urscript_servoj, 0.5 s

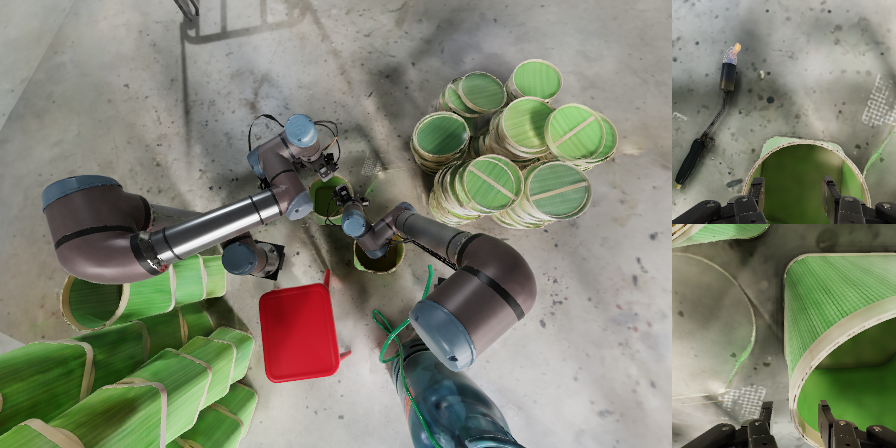R joints 141 -63 121 -175 -109 37, 350 75 200, 53 13 -84, -18 98 4, 40. L joints 41 -98 118 -111 -82 115, 401 220 352, 11 7 -99, 29 -96 -4, 50. Camera 82 1 1137, 14 13 -98, 20 -98 -10
servoj([2.4549, -1.1038, 2.1059, -3.0515, -1.8973, 0.6465]) # right
rq_move(140) # right
servoj([0.7138, -1.7051, 2.0532, -1.9452, -1.4340, 2.0054]) # left
rq_move(111) # left

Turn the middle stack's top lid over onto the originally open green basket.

servoj([2.1826, -1.4630, 2.1950, -2.6641, -1.7334, 0.4866]) # right
rq_move(150) # right
rq_move(108) # left
